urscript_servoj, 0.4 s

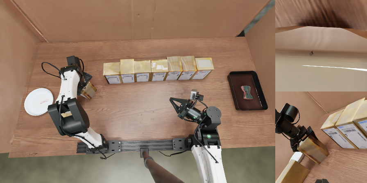R joints -2 25 16 -2 -55 36, 211 -122 244, 63 77 -9, 51 -49 -71, 0. L joints 15 107 81 -56 -13 -46, 357 383 96, 8 23 -97, 88 -47 -4, 93. Camera 34 43 908, 32 0 -95, -3 -100 -1
servoj([-0.0363, 0.4351, 0.2832, -0.0395, -0.9589, 0.6369]) # right
rq_move(255) # right
servoj([0.2606, 1.8712, 1.4157, -0.9815, -0.2241, -0.8092]) # left
rq_move(1) # left

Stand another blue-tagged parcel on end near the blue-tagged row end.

servoj([0.2758, 1.8806, 1.4424, -0.9730, -0.2086, -0.7957]) # left
